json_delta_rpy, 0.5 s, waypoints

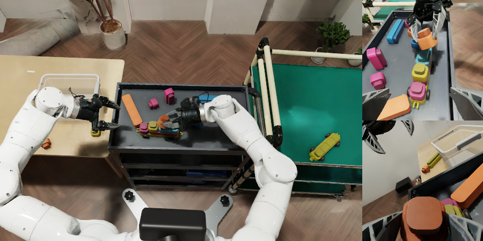R 489 61 234, -9 94 -33, 87 -8 -48, 42. L 470 245 298, 15 -77 -62, -99 -16 -4, 67. Camera 8 -3 1199, 45 0 -89, 4 -100 3

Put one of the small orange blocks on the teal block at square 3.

{"right": {"position": {"x": 9.3, "y": 4.1, "z": -16.3}, "rotation": {"roll": -9.1, "pitch": -14.2, "yaw": 5.1}, "grip": 0.00}, "left": {"position": {"x": -0.1, "y": -0.4, "z": -0.3}, "rotation": {"roll": 0.0, "pitch": 0.0, "yaw": -0.1}, "grip": 0.91}}
